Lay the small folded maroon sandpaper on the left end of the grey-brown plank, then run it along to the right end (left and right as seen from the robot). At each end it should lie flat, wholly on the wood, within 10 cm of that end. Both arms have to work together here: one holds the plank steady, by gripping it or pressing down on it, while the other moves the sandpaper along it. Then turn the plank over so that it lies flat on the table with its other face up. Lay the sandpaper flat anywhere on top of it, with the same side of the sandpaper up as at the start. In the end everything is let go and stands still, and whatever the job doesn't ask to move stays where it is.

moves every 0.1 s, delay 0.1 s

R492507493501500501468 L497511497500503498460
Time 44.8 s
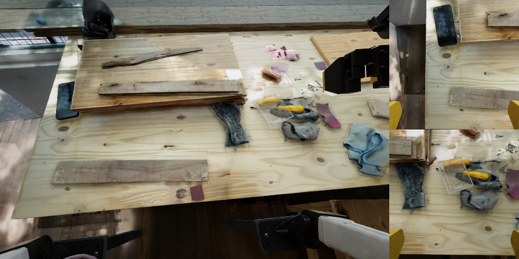C564 R583568309495588547599500510094 L405566294493587549600503509094

R483514487502499502468 L495521493500506496460
R470523475503498503485 L492537488501512493460
R460527468505498503500 L492543484503518490460
R456533462505499504500 L494550481505523488460
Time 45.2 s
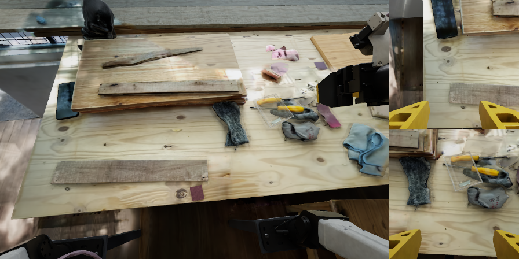C564 R576574304492587548599501514063 L400577291499589546600498507033

R456536461505502505500 L496553483506527488477
R458538462505504505500 L497553485508529487500
R459539463505506506500 L495552487510529488500
R461539465505508506500 L493556489510529488500
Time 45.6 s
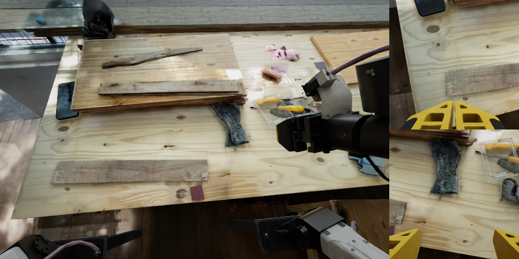C564 R555589288482584551596505526063 L395600282524588541597479487000

R463538467506509506500 L492557489511528488500
R463537470507511506500 L495555493511526490500
R464536472508512507500 L497553496511523492500
R463536473508513508500 L505543503510516496500
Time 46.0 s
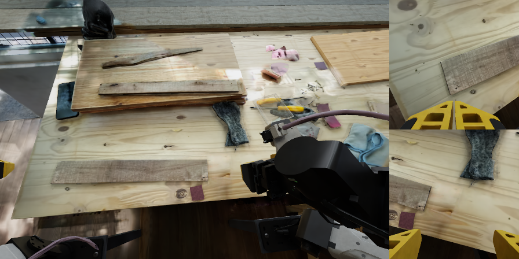C564 R541601275476582552595508531063 L392619278545582536588466468000

R461536473509512508500 L510535507509510498500
R460536473509511509500 L512522509507505499500
R460536472509509509500 L513515509505503497500
R463537477508508509500 L511507508504502497500
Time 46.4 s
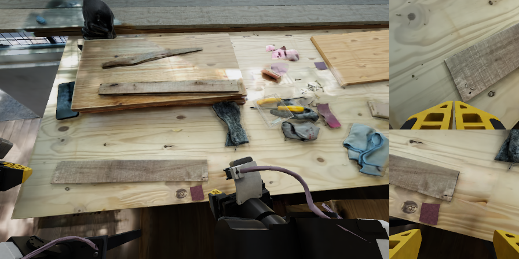C564 R525615263474578557595509531063 L393632278548580536585468457000

R464537482508507509500 L508502506503501497500
R475536497507506506500 L506499505503500497500
R485534508506504503500 L505498505503500497500
R495525514505502501500 L505499505503500497500
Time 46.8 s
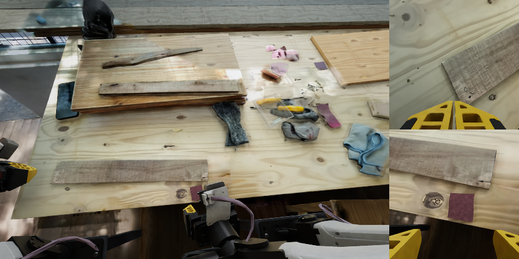C564 R512629256470574561595516527063 L394633279549580536584468456000

R500518515505501499500 L505499506503500497500
R503510512505500497500 L505499504502500498500
R504504508504500497500 L503499503
R504501506504500498500 L501499501
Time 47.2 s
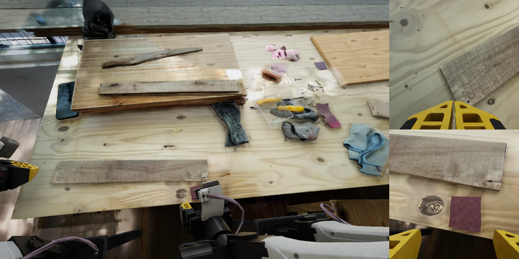C564 R510635259470573562595517526063 L395633280551578537583467455000

R503500506504500498500
R503500506504500499500
R503500506504500499500
R503500505503501499500
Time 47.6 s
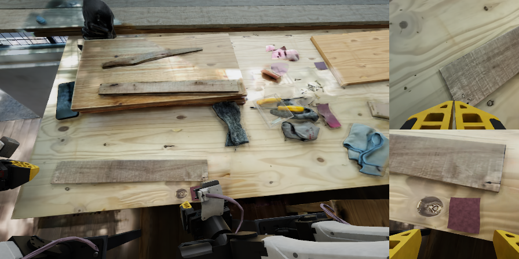C564 R511635259470572563595516527063 L395633280551577537583467455000

R502500503
hold
hold
hold
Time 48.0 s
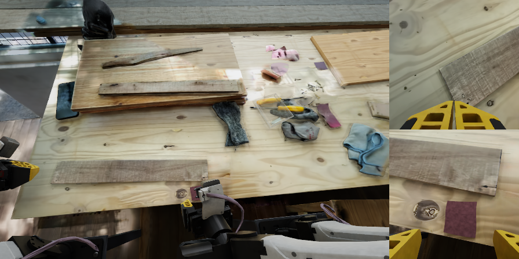C564 R511635260471571564595515526063 L395633280551577537583467455000

hold
R499506502500502497500 L502503501499501499500
R498512504500503494500 L505505501498502498500
R496514506500505493500 L508509502496504496500
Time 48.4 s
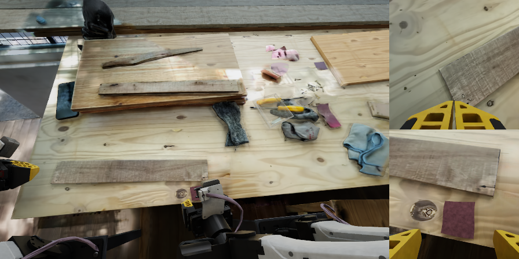C564 R512637261474571565596511526063 L396633280551577537583467455000

R491510506500505495500 L509512503495505494500
R490506505500505498500 L508512504495505495500
R491505505500504498500 L506510505496504496500
R492504505499504499500 L503506506498504497500
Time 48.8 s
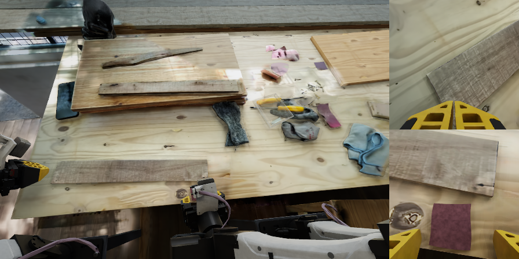C564 R512642263483573567598503522063 L400637280558575530578458453000

R492503505499503499500 L501505506498503498500
R492503504499503499500 L499503506
R493505503499503499500 L498501506500502499500
R495505500 L496500505
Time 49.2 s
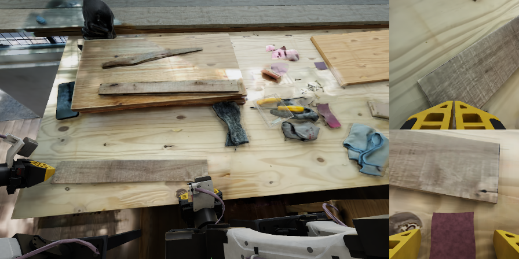C564 R510643265487572568598501518063 L402640281562574526575454452000

R498505498 L496499505
R499505497497501499500 L496498505
R500505497497500499500 L496498505
R499505497497500499500 L496497505
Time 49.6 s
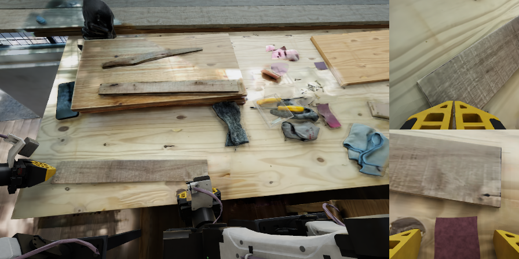C564 R510643266487571569598501517063 L402640281562574525575454452000

R500504497496500498500 L497498504
R500504497496500499500 L499499502
R500505497497500499500
R500504497
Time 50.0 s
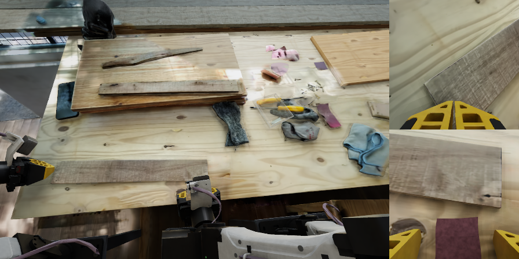C564 R509643266488571569599500517063 L401640282562574526575454452000

R501504497
R501504497
R501504497
R501504497
R501504497497499499495 L500500500499500500506
R501504497497499499495
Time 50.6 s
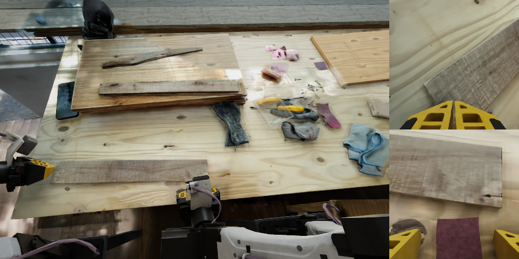C564 R509643266488571569599501516061 L401640282562574526574454451000

R502504497498499499492
R502504497498499499492
R503504497498499498492
R503504497498499498492
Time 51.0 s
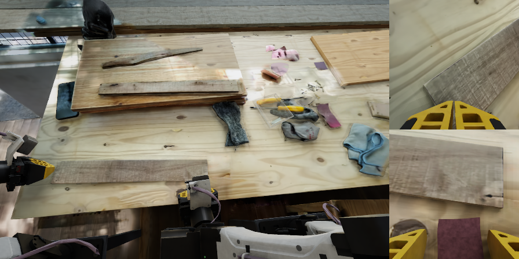C564 R509643266488571569599501516050 L401640282562574526574454451000

R502503497498499499492
R503503498498499499492
R503503498498499499492
R503503498498499499492
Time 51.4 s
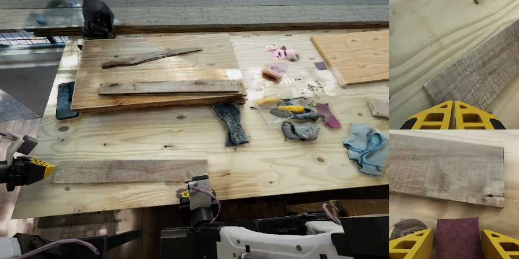C564 R509644266488572569599501517039 L401640282562574526574454451000

R503504498498499499492
R503503498499500499492
R504503498499500498495
R503503498499500499495
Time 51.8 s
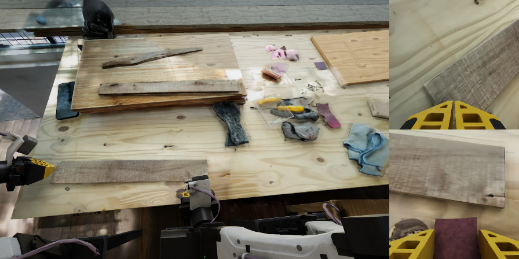C564 R509643266488572569599501517037 L401640282562574526574454451000

R503490498499500499506 L500502499
R503476498 L500504499499500499500
R494461500499496500500 L500506499498500498500
R475448503501493506500 L499507500
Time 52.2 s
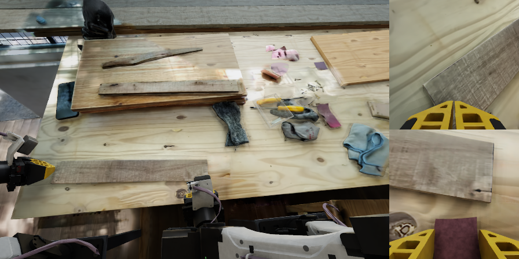C564 R514643264494577564598492518037 L401641282563573525574452452000

R443442511504484510500 L499507500498500498500
R425443517506477511500 L499507499
R419453520508470508500 L498508499
R419462520509467504500 L498508498499500499500
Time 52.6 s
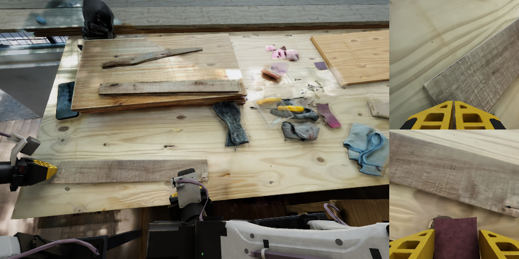C564 R498633265478578559594502533037 L402642282565572523573450453000

R422471519510465500500 L498509497
R423475518510465499500 L497511496
R421473518510464501500 L498511495
R419471517509464503500 L498511495
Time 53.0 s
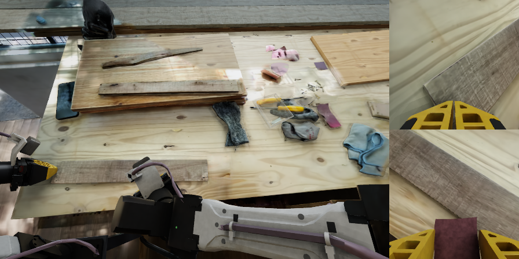C564 R474631270458577547577504563037 L402642282566571523572448454000

R418470517509465504500 L498511495
R418470516508465505500 L498511495
R417469515508465506500 L498511495
R419469514508465506500 L498511495
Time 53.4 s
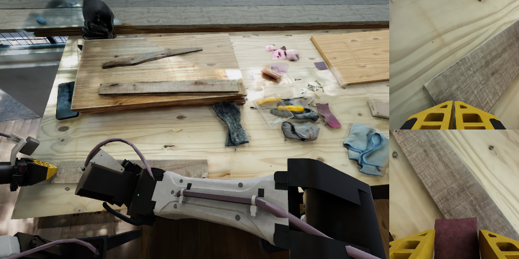C564 R449629275442576529549504587037 L402642282567571523572448454000

R423471513507466506500 L498511495
R425473513507467507500 L498511495
R437481511507473508500 L498511495
R449489510507478508500 L498511495
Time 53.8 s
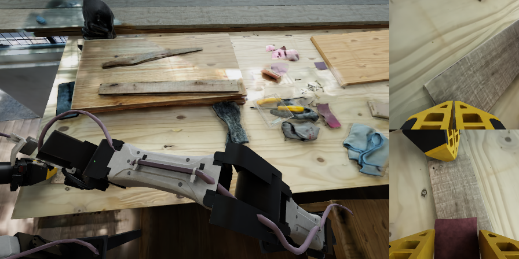C564 R423629279434575504512505599037 L402642282567571523572448454000

R469497507507487507500 L498511495
R481499506506493507500 L498511495
R489495508506499506500 L498511495
R491492510506501505500 L498511495
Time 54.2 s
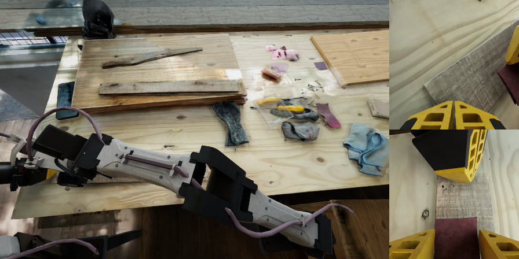C564 R418634278433574495499505600037 L402642282567571523572448454000

R494492510506503504500 L498511495
R496494511505503503500 L498511495
R497492511505504502500 L498511495
R496489511505504503500 L498511495
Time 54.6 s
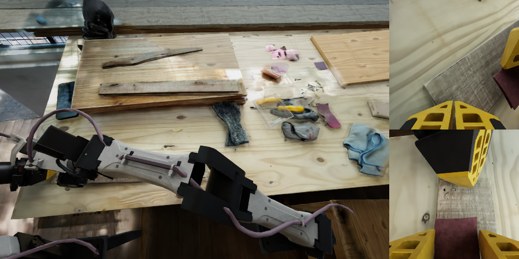C564 R417635278432573494497505600037 L402642282567571524572448454000

R496489512505504503500 L498511495
R496489512505504502500 L498511495
R497489511505504502500 L498511495
R496489509505504502500 L498511495
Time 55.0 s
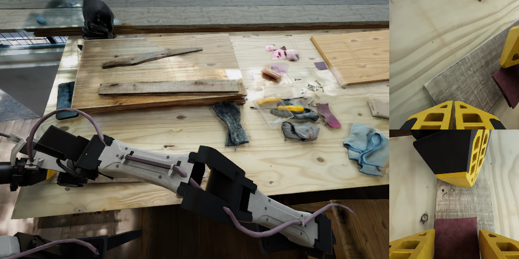C564 R417635279431573496498504600037 L402642282567571524572448454000

R496489507504503502500 L498511495
R496489504502501502500 L498511495
R496489502 L498511495
R498493500 L498511495
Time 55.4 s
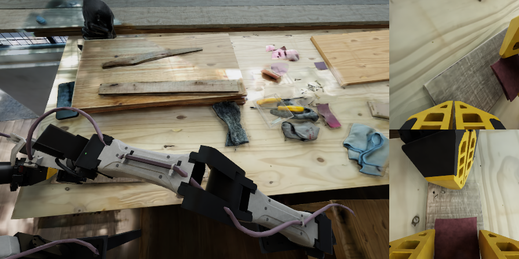C564 R416633281430572500501500600037 L402642282567571524572448454000

L498511495
L498511495
L498511495
R500507497 L498511495
R500515496499500498500 L498511495
R500520495 L498511495
R500525495499500497500 L498511495
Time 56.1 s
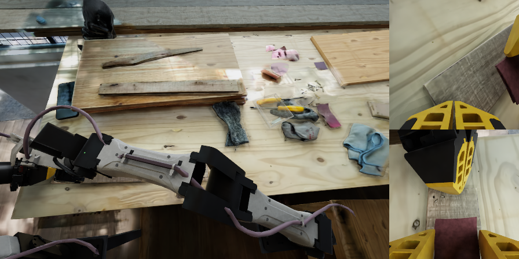C564 R415633281430571500500500600037 L402642282567571524572448454000

R500527496499500496500 L498511495
R501528496498501496500 L498511495
R500523497499500497500 L498511495
R500517497 L498511495
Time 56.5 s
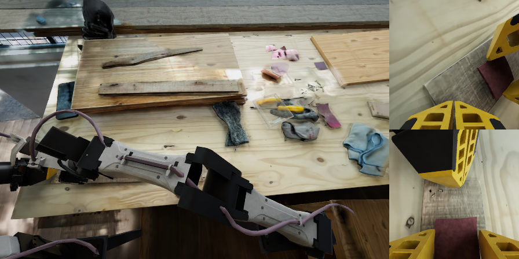C564 R416638281432573500501501600037 L402642282567571524572448454000

R498512497 L498511495
R497510498 L498511495
R497509497499500499514 L498511495
R498509497499500499510 L498511495
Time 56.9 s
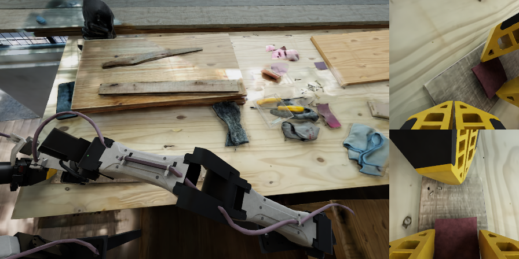C564 R415640281432573500501501600039 L402642282567571524572448454000

R499508497 L498511495
R500509497 L498511495
R500509496 L498511495
R501509496 L498511495
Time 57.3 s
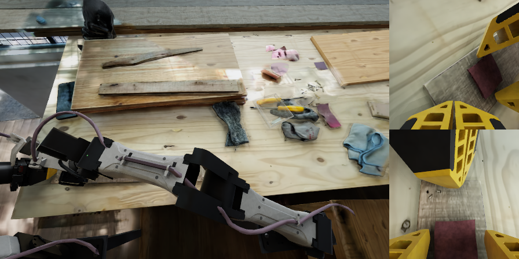C564 R415640281432573500501501600047 L402642282567571524572448454000

R501506497 L498511495
R500503497 L498511495
R500503497 L498511495
R500503497 L498511495
R500503497 L498511495
R500503497 L498511495
R500503497 L498511495
R500503497 L498511495
R500503497 L498511495
R500503498 L498511495
R501503498 L498511495
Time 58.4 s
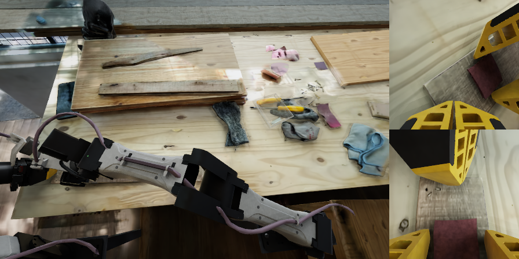C564 R415641281432574500501501600047 L402642282567571524572448454000

R501503498 L498511495
R501503498 L498511495
R501503498 L498511495
R501503498500500499495 L498511495
R501502498500500499495 L498511495
R501503498500500499492 L498511495
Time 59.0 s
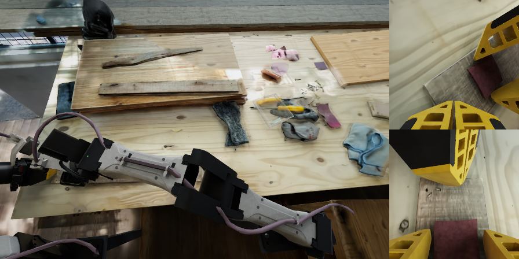C564 R415641281432574500501501600043 L402642282567571524572448454000

R501502499500500499492 L498511495
R501502500500500499492 L498511495
R501502500500500499492 L498511495
R501502500500500499495 L498511495
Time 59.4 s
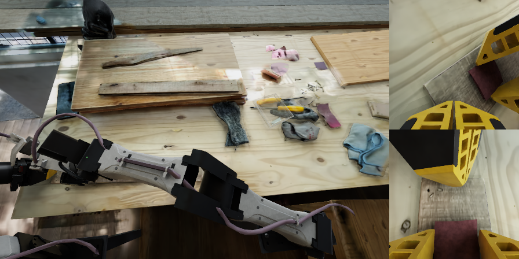C564 R415641281432574500501501600037 L402642282567571524572448454000

R501502500500500500495 L498511495
R509501501500500498506 L498511495
R518501502500500497500 L498511495
R527500502500500496500 L498511495
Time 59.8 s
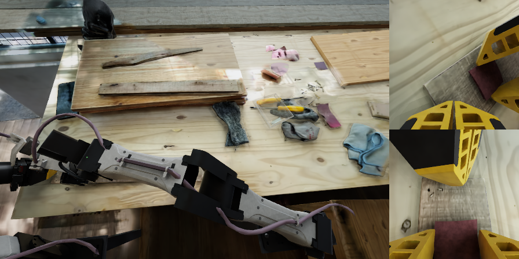C564 R415641280432574500501501600037 L402642282567571524572448454000

R533500504500500495500 L498511495
R533500507500500496500 L498511495
R534499509500501497500 L498511495
R535499509 L498511495
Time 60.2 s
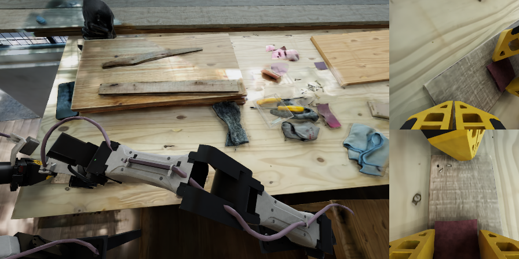C564 R422641278435576499500501600037 L402642282567571524572448454000

R536499512 L498511495
R536499513 L498511495
R537499514 L498511495
R537499515 L498511495
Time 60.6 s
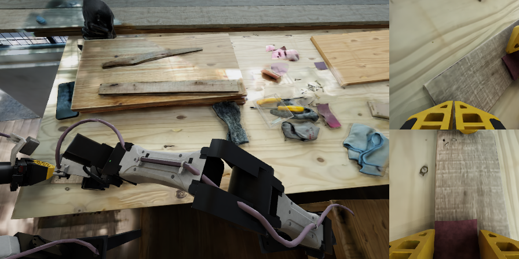C564 R431641277435576498499502600037 L402642282567571524572448454000

R537499515500502498500 L498511495
R537499515501502498500 L498511495
R538499516501502498500 L498511495
R538499515501502498500 L498511495
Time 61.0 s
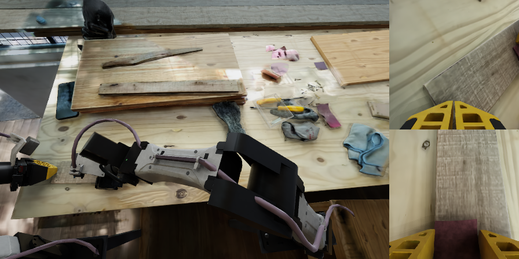C564 R440641277435576497498502600037 L402642282567571524572448454000

R538500515501503499500 L498511495
R538500515501503499500 L498511495
R538499515501503499500 L498511495
R539499515501503498500 L498511495
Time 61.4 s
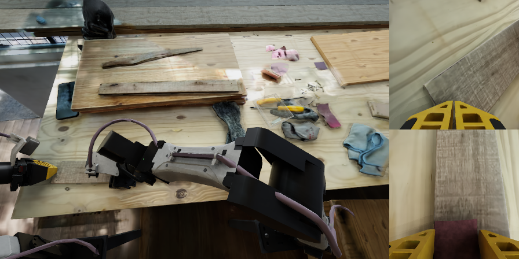C564 R449641278435576497498503600037 L402642282567571524572447454000

R539500514501503498500 L498511495
R538499513501503499500 L498511495
R538500513501503499500 L498511495
R539500513 L498511495
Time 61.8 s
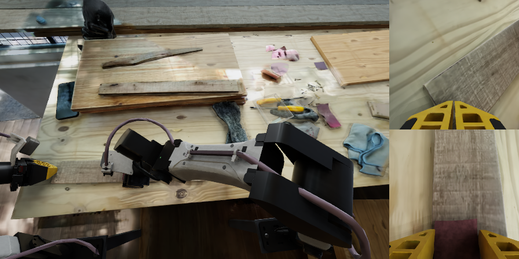C564 R458641279436576497499503600037 L402642282567571524572447454000

R539500513502502499500 L498511495
R539500512502502499500 L498511495
R539500512502502499500 L498511495
R538500511501503499500 L498511495
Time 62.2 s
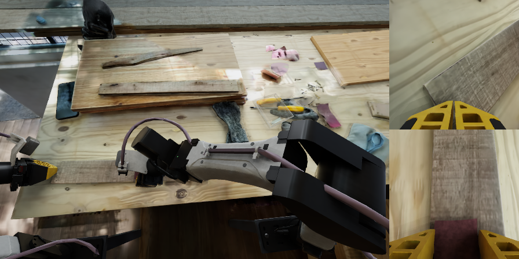C564 R466641279435576497498503600037 L402642282567571524572447454000

R538500511501503499500 L498511495
R539500511501503499500 L498511495
R539500510502503499500 L498511495
R539500510502502499500 L498511495
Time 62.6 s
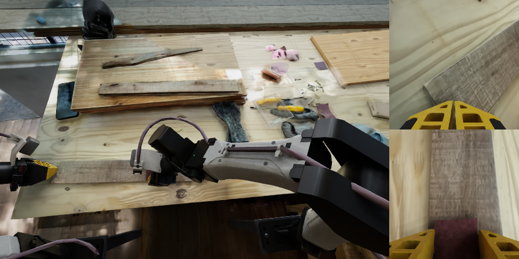C564 R476641280435576497499503600037 L402642282567571524572447454000

R538500510502502499500 L498511495
R538500509502502499500 L498511495
R538500509502502499500 L498511495
R538499508502502499500 L498511495
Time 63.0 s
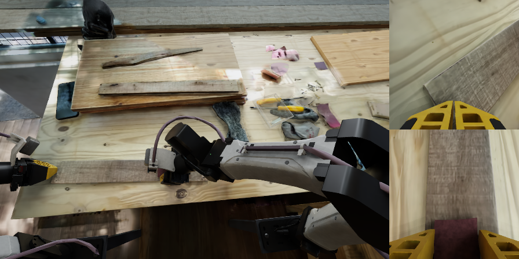C564 R485641281435576497499503600037 L402642282567571524572447454000

R538499507 L498511495
R538499507502502500500 L498511495
R537499506 L498511495
R536499506502502502500 L498511495
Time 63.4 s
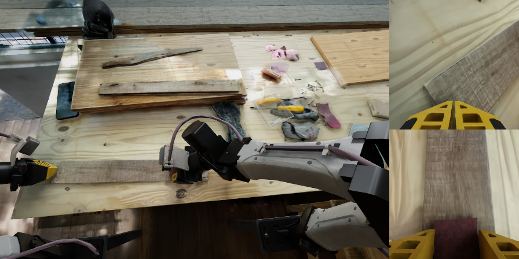C564 R493641281435576497499503600037 L402642282567571524572447454000

R535498505502502503500 L498511495
R531498505502502503500 L498511495
R526499504502501502500 L498511495
R517500504 L498511495
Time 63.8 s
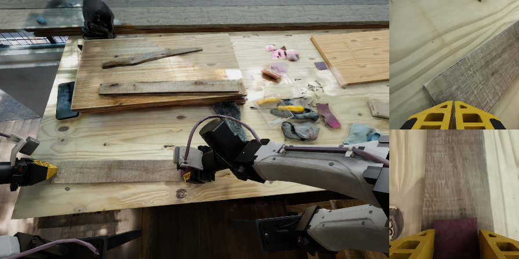C564 R501641282433574497499504600037 L402642282567571524572447454000

R511501504 L498511495
R509501504502502500514 L498511495
R509501504502503500510 L498511495
R509501505502503500500 L498511495
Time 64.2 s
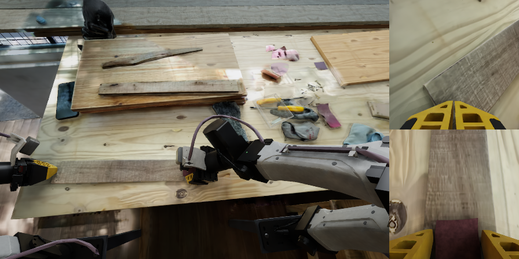C564 R502641281432573494497505600048 L402642282567571524572447454000

R509501507503504499500 L498511495
R510501507503504499500 L498511495
R510501507503504499500 L498511495
R509501506503503499500 L498511495
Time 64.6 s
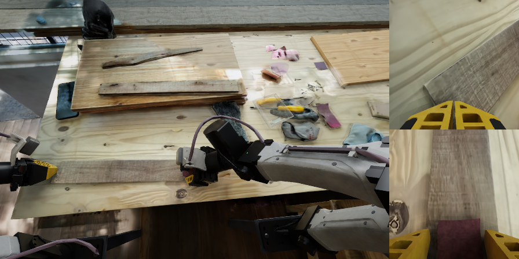C564 R503641281431572495498504600047 L402642282567571524572447454000

R507501506502503498500 L498511495
R505501505502502498500 L498511495
R503500504 L498511495
R502500504 L498511495
